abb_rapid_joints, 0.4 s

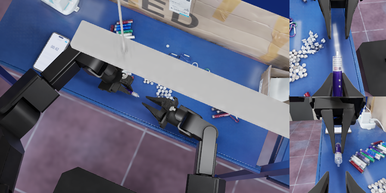R joints -36 16 27 -62 -28 68 10, 481 -10 130, 12 98 -17, 99 -12 0, 22. L joints 52 -20 -43 56 52 -77 -54, 491 62 128, -8 -71 -70, -99 11 0, 12. Camera 207 -108 1387, 22 9 -97, 40 -92 1
T_ROB_R: MoveAbsJ [-35.5,16.3,27.3,-62.1,-28.1,68.0,10.1], vmax, fine, tool0;
T_ROB_R: g_MoveTo 22.0;
T_ROB_L: MoveAbsJ [51.6,-19.8,-42.8,55.8,51.9,-77.0,-53.5], vmax, fine, tool0;
T_ROB_L: g_MoveTo 11.9;

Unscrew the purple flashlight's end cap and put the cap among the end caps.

T_ROB_R: MoveAbsJ [-35.8,16.1,27.6,-61.9,-28.3,67.8,10.6], vmax, fine, tool0;
T_ROB_R: g_MoveTo 22.9;
T_ROB_L: MoveAbsJ [51.4,-19.8,-42.7,56.3,51.2,-77.0,-52.8], vmax, fine, tool0;
T_ROB_L: g_MoveTo 0.0;
